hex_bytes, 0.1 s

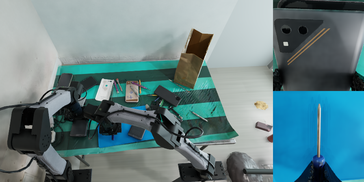R -117 827 303, 2 100 3, 100 -2 6, 11. L -299 838 376, -4 100 -3, 100 4 1, 80. Camera 864, 0 83 56, 100 0 0

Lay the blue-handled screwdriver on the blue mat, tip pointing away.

7FA8098297F67F0804FFF801800806800800800554
